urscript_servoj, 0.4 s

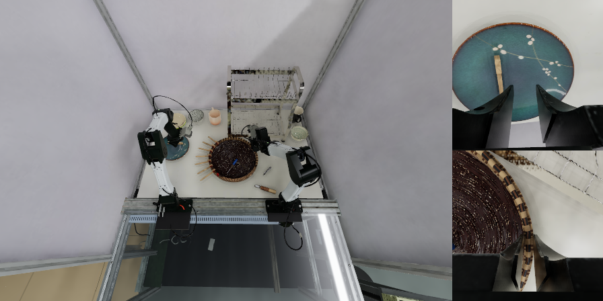R joints 21 97 50 0 -1 -5, 376 -160 55, 63 27 -73, 44 -90 4, 14. L joints 6 124 104 -78 14 93, 383 344 79, -11 -26 -96, -99 -5 13, 32. Camera -190 -4 979, 50 2 -87, 1 -100 -2
servoj([0.3659, 1.6939, 0.8773, -0.0046, -0.0255, -0.0908]) # right
rq_move(215) # right
servoj([0.1109, 2.1602, 1.8079, -1.3628, 0.2461, 1.6316]) # left
rq_move(164) # left

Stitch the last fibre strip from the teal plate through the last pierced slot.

servoj([0.3631, 1.7046, 0.8670, -0.0338, -0.0149, -0.0922]) # right
rq_move(255) # right
servoj([0.1281, 2.2305, 1.9595, -1.3614, 0.2638, 1.7033]) # left
